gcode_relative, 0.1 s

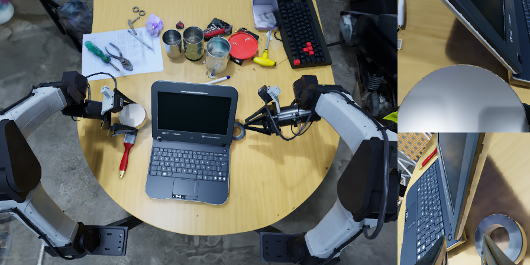R 365 -160 100, -8 89 -44, 73 -25 -64, 31. L 388 219 63, 5 -85 -53, -99 -13 11, 92. Camera 156 -11 723, 27 1 -96, 4 -100 0

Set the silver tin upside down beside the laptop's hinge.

T1 G91 G1 X-0.1 Y-0.4 Z-0.3 A-0.2 B0.1 C0.0 S32.0
T2 G91 G1 X1.6 Y-2.2 Z-1.3 A0.2 B-1.0 C-0.6 S85.7
